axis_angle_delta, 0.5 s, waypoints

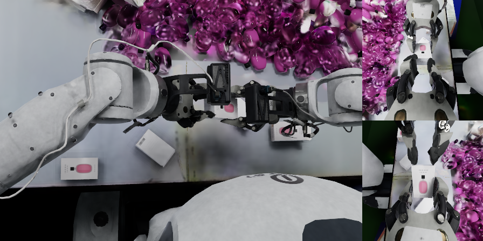R 265 -54 128, 0 82 -58, 100 0 0, 51. L 266 -7 162, 0 -82 -57, -100 0 0, 23. Camera 153 197 857, 11 -21 -97, -2 -98 21

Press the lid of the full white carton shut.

right position: -0.4 3.0 -0.4; rotation: -0.99 0.13 -0.01 2.9; gripper: 4.7
left position: 1.5 4.4 2.1; rotation: 0.06 0.02 1.00 2.6; gripper: 5.6
